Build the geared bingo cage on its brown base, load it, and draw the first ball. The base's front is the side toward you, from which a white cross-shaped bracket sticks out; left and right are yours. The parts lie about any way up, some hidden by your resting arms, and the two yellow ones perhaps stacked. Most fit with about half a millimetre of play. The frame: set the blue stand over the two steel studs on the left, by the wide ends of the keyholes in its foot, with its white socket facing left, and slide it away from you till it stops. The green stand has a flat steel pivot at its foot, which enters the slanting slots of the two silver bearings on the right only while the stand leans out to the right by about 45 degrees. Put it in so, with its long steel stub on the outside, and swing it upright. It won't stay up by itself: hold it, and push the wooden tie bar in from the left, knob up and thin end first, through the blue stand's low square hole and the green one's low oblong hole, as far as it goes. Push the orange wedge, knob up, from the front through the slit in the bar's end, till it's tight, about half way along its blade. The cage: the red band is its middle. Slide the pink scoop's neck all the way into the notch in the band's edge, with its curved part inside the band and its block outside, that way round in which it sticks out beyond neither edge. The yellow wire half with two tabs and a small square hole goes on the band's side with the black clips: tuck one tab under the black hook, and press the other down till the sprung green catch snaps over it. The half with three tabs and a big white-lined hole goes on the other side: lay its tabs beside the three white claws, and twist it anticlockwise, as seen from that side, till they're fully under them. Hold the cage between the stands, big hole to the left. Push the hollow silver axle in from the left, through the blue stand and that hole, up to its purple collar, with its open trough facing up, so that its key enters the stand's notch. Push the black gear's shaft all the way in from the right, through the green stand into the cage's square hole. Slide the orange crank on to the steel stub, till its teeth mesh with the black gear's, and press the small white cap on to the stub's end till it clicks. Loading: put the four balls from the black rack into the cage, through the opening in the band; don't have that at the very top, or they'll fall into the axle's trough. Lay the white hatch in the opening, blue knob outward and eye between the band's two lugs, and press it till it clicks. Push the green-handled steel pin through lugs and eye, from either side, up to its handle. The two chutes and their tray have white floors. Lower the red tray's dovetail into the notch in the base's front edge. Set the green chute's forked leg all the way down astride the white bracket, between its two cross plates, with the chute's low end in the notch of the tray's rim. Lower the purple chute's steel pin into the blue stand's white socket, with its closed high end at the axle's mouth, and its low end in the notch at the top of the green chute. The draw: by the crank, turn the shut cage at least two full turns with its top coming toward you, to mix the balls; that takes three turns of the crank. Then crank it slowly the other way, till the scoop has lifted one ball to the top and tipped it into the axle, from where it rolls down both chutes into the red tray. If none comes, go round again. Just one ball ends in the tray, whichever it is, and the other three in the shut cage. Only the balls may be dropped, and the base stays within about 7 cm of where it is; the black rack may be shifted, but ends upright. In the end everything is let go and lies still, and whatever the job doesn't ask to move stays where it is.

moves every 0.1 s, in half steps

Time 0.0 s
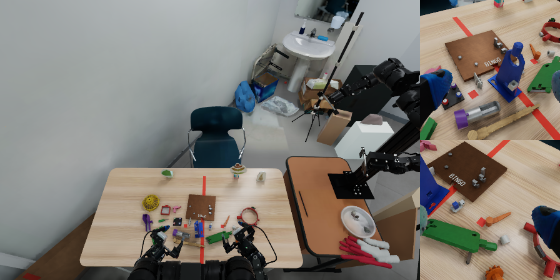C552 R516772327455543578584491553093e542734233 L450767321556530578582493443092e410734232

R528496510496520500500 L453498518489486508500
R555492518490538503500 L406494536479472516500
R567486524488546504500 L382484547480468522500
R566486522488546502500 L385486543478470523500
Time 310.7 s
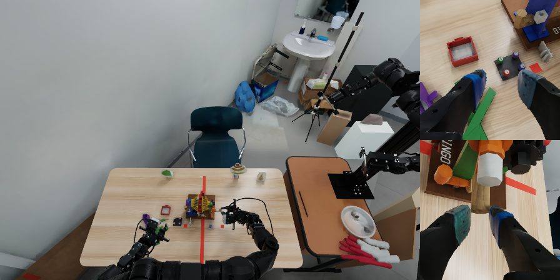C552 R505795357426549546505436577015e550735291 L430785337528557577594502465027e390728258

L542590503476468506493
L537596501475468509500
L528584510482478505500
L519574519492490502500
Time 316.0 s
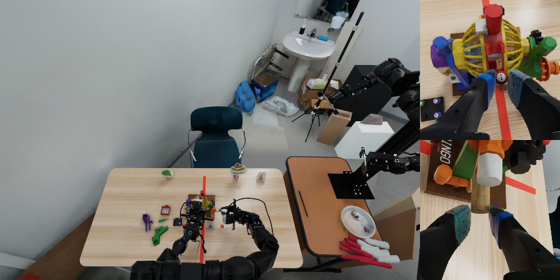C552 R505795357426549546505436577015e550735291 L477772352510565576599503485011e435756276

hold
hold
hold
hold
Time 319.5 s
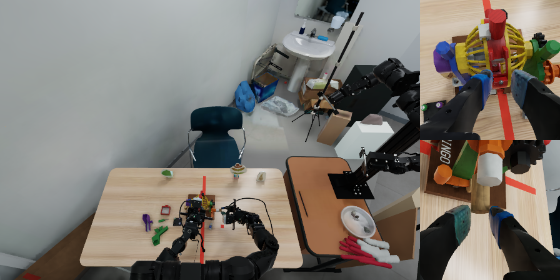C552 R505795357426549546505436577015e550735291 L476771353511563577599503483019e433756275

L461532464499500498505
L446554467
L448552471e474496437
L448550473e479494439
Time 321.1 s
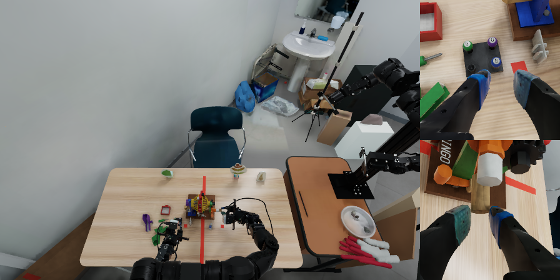C552 R505795357426549546505436577015e550735291 L445804338511563577599503484022e417751253

L496518502
L498518501
L500518500
L500512500
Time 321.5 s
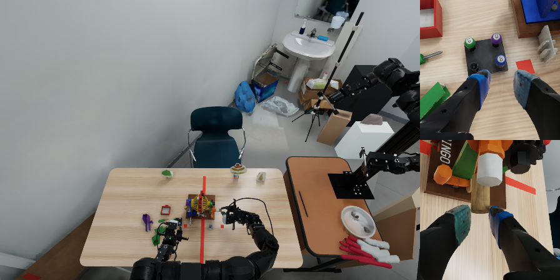C552 R505795357426549546505436577015e550735291 L444807339511563577599503484022e418752254

L503508501
L503508501
L502508499
L501506497
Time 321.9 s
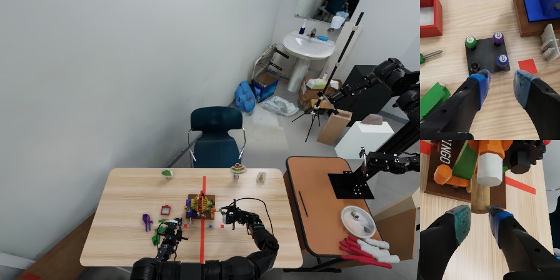C552 R505795357426549546505436577015e550735291 L444808339511563577599503484022e418752255

L504504498
L504502498
L504502498
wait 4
L504508507
L506514515
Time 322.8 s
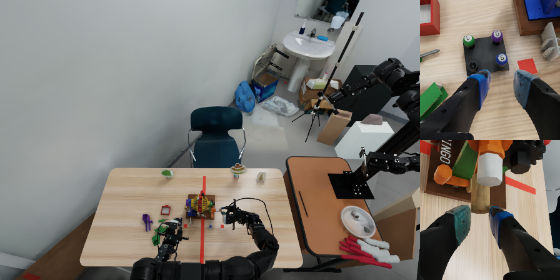C552 R505795357426549546505436577015e550735291 L445809340511564576599502484022e419752255

L508514519
L504508512
L502506508
L503508510
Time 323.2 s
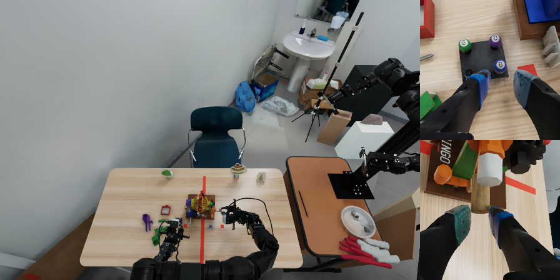C552 R505795357426549546505436577015e550735291 L445811342511564576599502484022e420754258

L503508514
L503508514
L502506512
L503504505503500501477
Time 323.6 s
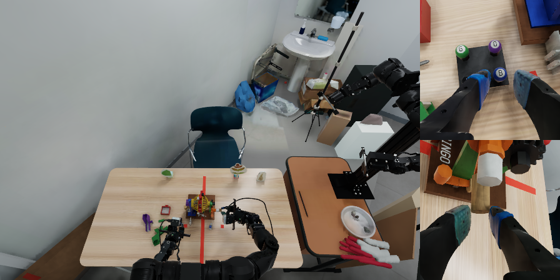C552 R505795357426549546505436577015e550735291 L446813344511563577599502484017e422754260

L501500502503500501477
L500500500500500500489
L498500501500500500489
L498500501500500500489
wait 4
L500476500
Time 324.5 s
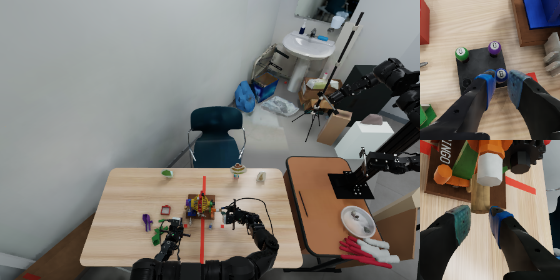C552 R505795357426549546505436577015e550735291 L447812344511564576599502484011e422754260

L500452500
L525422505
L540408508
L564400514
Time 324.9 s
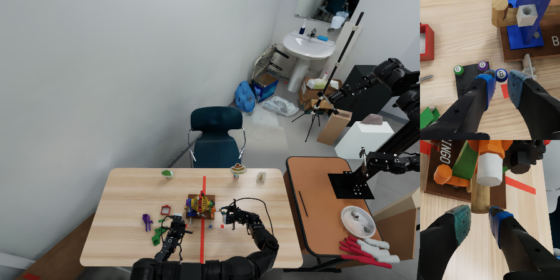C552 R505795357426549546505436577015e550735291 L451799345510565576599503484011e421754259

L572406512502502499490
L578404515
L578404515
L578404515503500496490
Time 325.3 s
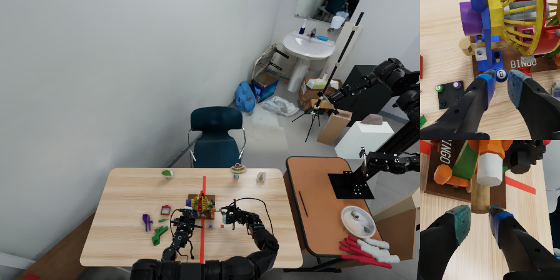C552 R505795357426549546505436577015e550735291 L466782347510565575599504484011e427756265

L577406513
L552440518504500498490
L528476515
L510500511
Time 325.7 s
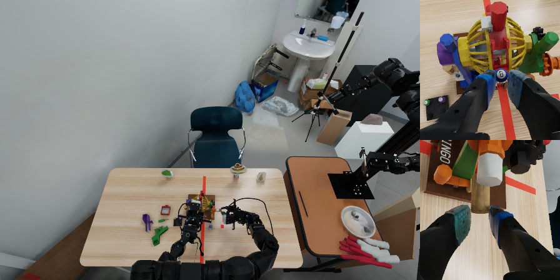C552 R505795357426549546505436577015e550735291 L475771350511564576599503483011e434757272

L509504509
L510500511
L509500509
L506500506
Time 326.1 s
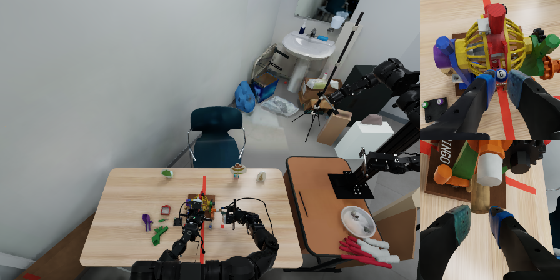C552 R505795357426549546505436577015e550735291 L476772352510564576599504483011e435757274

L505498504
L504498503
hold
hold
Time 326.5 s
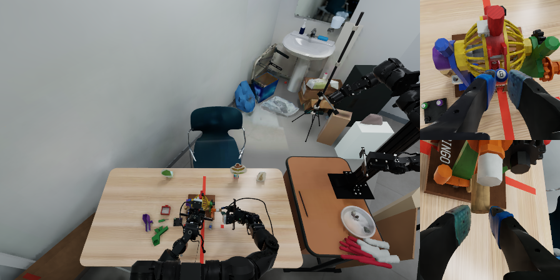C552 R505795357426549546505436577015e550735291 L477772352510564576599504484011e436757275

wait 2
L503504505
L503510510
L501512511
L499508507
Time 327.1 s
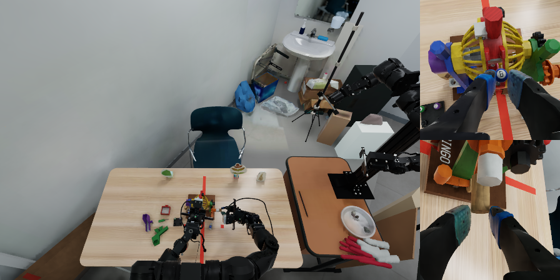C552 R505795357426549546505436577015e550735291 L477774354510564576599504484011e436756275

L497506508
L500510509
L499508507
L499506503
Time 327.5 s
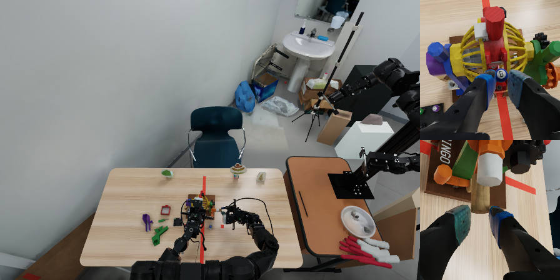C552 R505795357426549546505436577015e550735291 L477775355510564576599504484011e437756276

L498504505e490498507
L500504504e490498507
L497502504
L496504500
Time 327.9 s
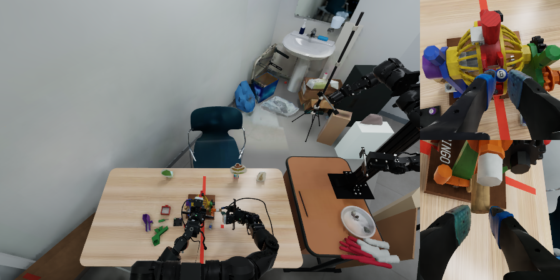C552 R505795357426549546505436577015e550735291 L478775356511564576599502483011e436756277

L496502500
L496502500
L496502500
L497502499
hold
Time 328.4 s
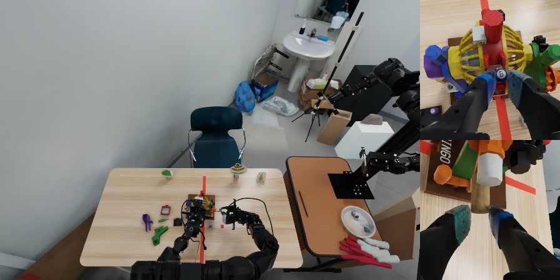C552 R505795357426549546505436577015e550735291 L478775356511564576599503484011e436756277

hold
L495502498499500498490
L495502498
L495502498
L496500500
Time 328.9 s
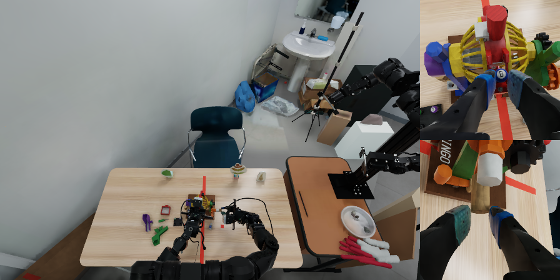C552 R505795357426549546505436577015e550735291 L477776355511564576599502484011e435756277

hold
hold
hold
hold
hold
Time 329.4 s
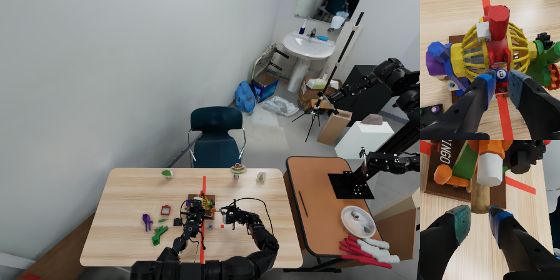C552 R505795357426549546505436577015e550735291 L477776356511564576599502484011e435756276

hold
L499500498502500499514
L500500500502500499507
hold
hold
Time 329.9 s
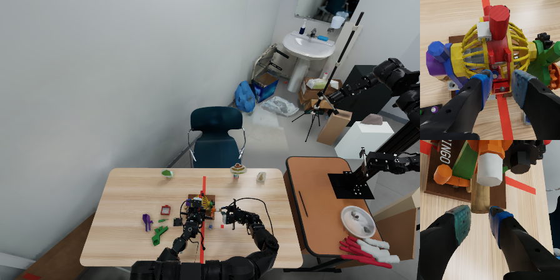C552 R505795357426549546505436577015e550735291 L477776355511564576599502484018e435756276

hold
hold
hold
hold
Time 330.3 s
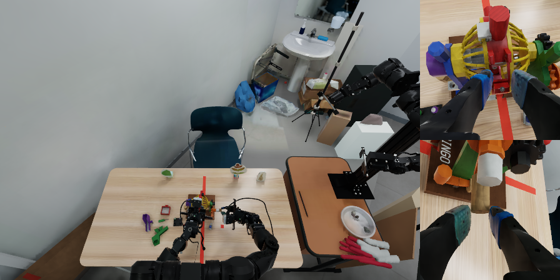C552 R505795357426549546505436577015e550735291 L477776355511564576599502484018e435756276

hold
hold
hold
L496482480
L493462461501500502500
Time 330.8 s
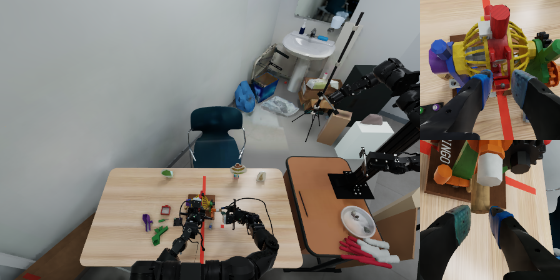C552 R505795357426549546505436577015e550735291 L476774353511564576599502484018e434756275

L471488466501502502505
L455526479500502500505
L435550484
L460532489e485498463
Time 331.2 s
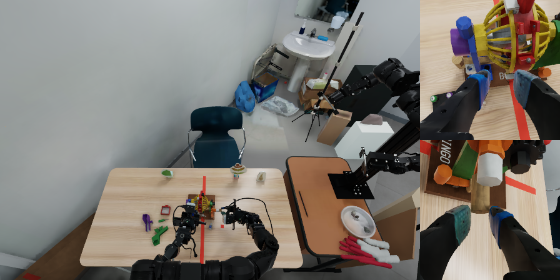C552 R505795357426549546505436577015e550735291 L467777349511564576599503483022e427756268

L460532489e489498463
L453540489
L442550485
L456538489
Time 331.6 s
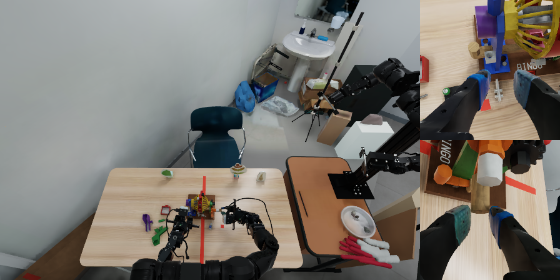C552 R505795357426549546505436577015e550735291 L459784348511563577599503483022e423755262

L459536490
L453542489
L435554484496498502500
L458538488
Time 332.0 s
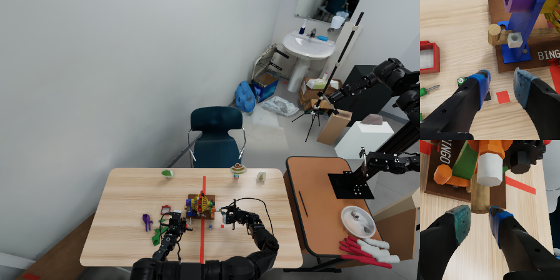C552 R505795357426549546505436577015e550735291 L450791346512563577599502483022e418753258

L456536489
L453540489
L444548484
L457538487
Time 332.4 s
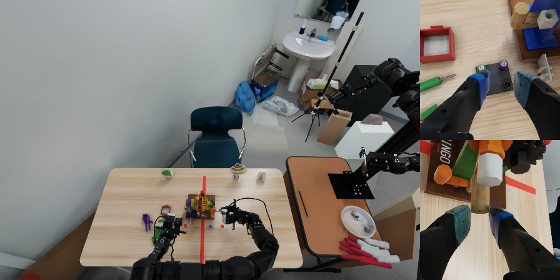C552 R505795357426549546505436577015e550735291 L442798344512563577599502483022e415751256

L473534496
L483532502
L489528506
L494520506
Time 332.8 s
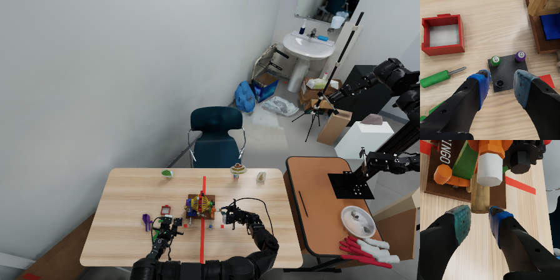C552 R505795357426549546505436577015e550735291 L437804345511563576599503483022e415751257

L496518505
L497518504
L500516504
L501514502
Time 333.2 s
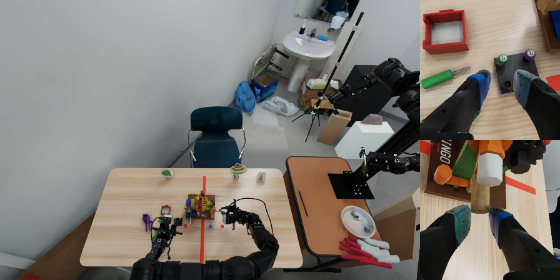C552 R505795357426549546505436577015e550735291 L436806346510564576599503484022e415752259

L503510501
L504508500
L504506500
L504504500
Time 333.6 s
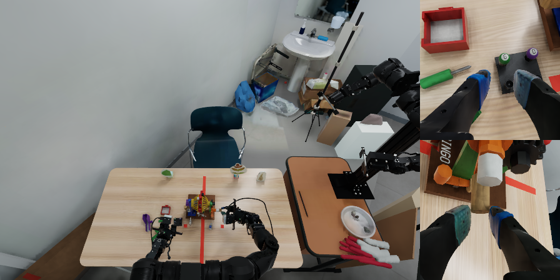C552 R505795357426549546505436577015e550735291 L436808346510564576599503484022e416752259

L504504500
L504502500
L506502499
L506502499
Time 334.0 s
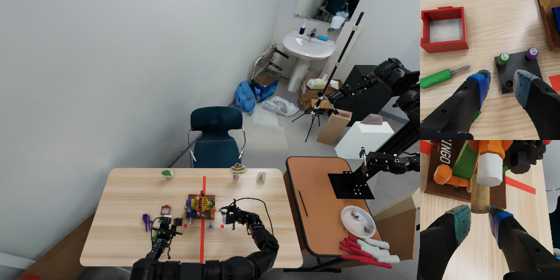C552 R505795357426549546505436577015e550735291 L436808346511564576599503484022e416752259

hold
hold
hold
L505508509
L508514516
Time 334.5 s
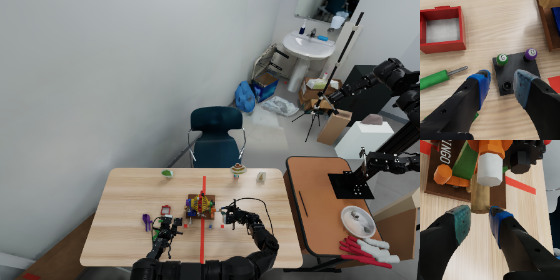C552 R505795357426549546505436577015e550735291 L437809347511564576599503484022e416752260

L509514518
L503510510
L502508508
L503508510
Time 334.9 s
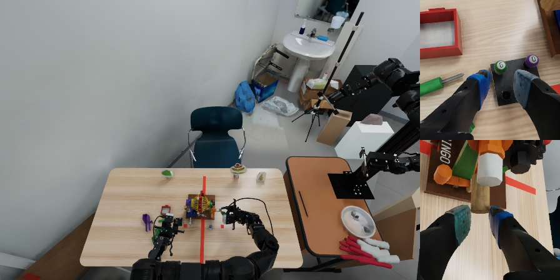C552 R505795357426549546505436577015e550735291 L438811349511564576599502484022e418753263

L504508512
L504508512502500499500
L503510510
L503506505500500500477
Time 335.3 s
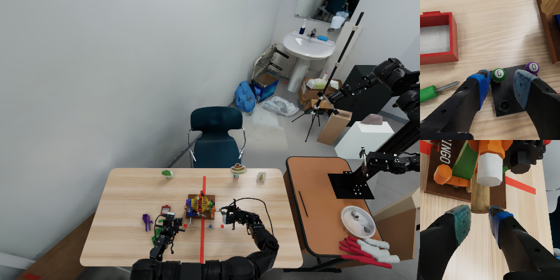C552 R505795357426549546505436577015e550735291 L439813351511563577599502484017e420754265

L499502503500500500477
L500500500500500500489
L500502500500500500489
L500502500500500500489
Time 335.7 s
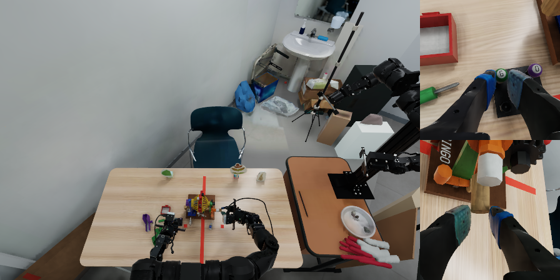C552 R505795357426549546505436577015e550735291 L439813352511563577599502484011e420754265

hold
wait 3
L500472500
L502446499
L532416501
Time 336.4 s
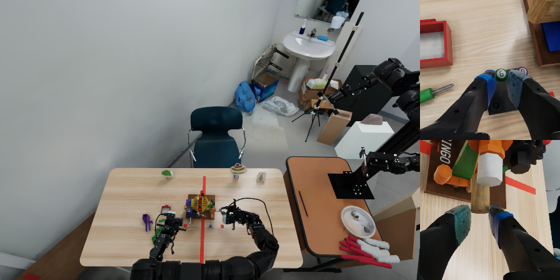C552 R505795357426549546505436577015e550735291 L441807351512564576599501483011e419754264

L550406501
L579402499
L591408497
L595410495504502498490
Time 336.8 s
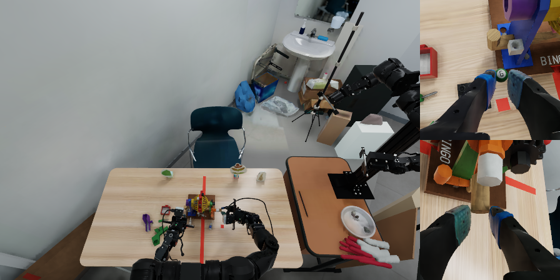C552 R505795357426549546505436577015e550735291 L455790350510565575599503484011e422755264

L590406500
L592406499
L592406499
L564442505
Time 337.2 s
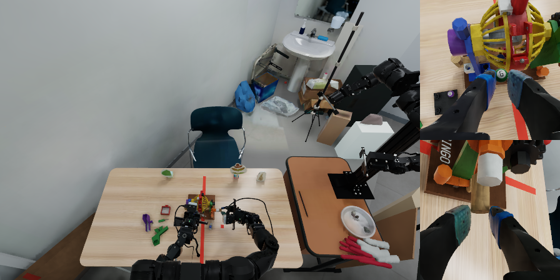C552 R505795357426549546505436577015e550735291 L472773349511564576599503483011e431757270

L532476510
L507500510
L507502510499498503490
L512498510
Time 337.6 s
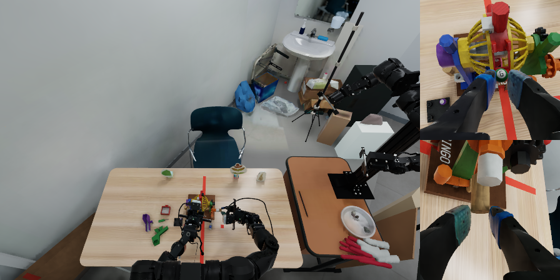C552 R505795357426549546505436577015e550735291 L476772351511563577599504483011e434757273

L508498507
L505500504
L502500504
L504498503
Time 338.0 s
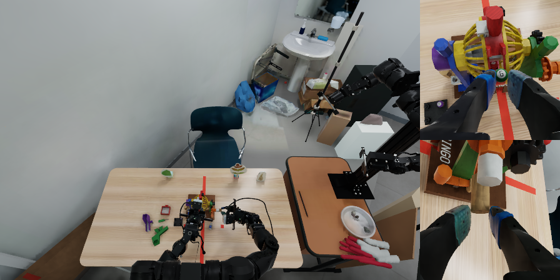C552 R505795357426549546505436577015e550735291 L477772352511563577598504483011e435757274

hold
hold
hold
hold
